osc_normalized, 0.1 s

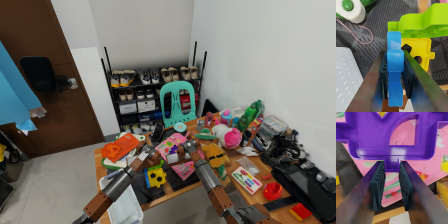R 568 -99 84, 37 -11 -92, 17 -97 18, 16. L 509 110 109, 20 5 -98, 27 -96 0, 14. Base. Camera 58 -1 920, 75 -2 -66, -1 -100 1

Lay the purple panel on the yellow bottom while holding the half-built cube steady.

[-0.112, 0.021, 0.039, 0.038, 0.006, 0.020, 0.98, 0.000, 0.000, 0.000, 0.000, 0.000, 0.000, 0.83, 0.000, 0.000, 0.000]
